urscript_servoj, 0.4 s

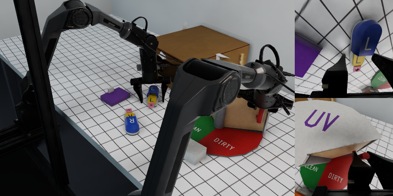R joints 7 115 -88 31 32 -42, 521 -182 119, 57 30 -77, 47 -88 0, 29. L joints -18 119 -80 -10 53 -56, 385 178 18, 2 -13 -99, 74 -67 10, 72. Camera -207 -587 626, 51 68 -53, 80 -60 0
servoj([0.1296, 2.0039, -1.5438, 0.5390, 0.5586, -0.7248]) # right
rq_move(180) # right
servoj([-0.3093, 2.0765, -1.4009, -0.1791, 0.9322, -0.9774]) # left
rq_move(71) # left

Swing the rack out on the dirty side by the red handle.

servoj([0.1331, 2.0038, -1.5457, 0.5285, 0.5497, -0.7078]) # right
rq_move(206) # right
servoj([-0.3104, 2.0776, -1.3871, -0.1765, 0.9133, -0.9681]) # left
rq_move(75) # left
